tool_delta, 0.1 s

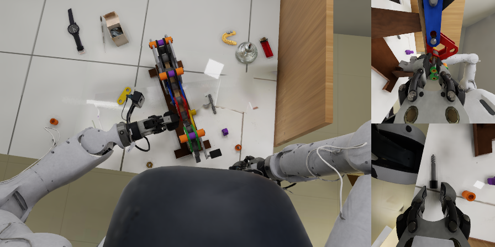R 181 1012 44, -56 82 -8, -14 0 99, 33. L -33 870 206, 95 -1 32, 0 -100 -1, 11. Camera 1030, 0 98 21, 100 0 0

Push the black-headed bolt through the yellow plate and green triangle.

R500500500500500500467 L500500500500500500494
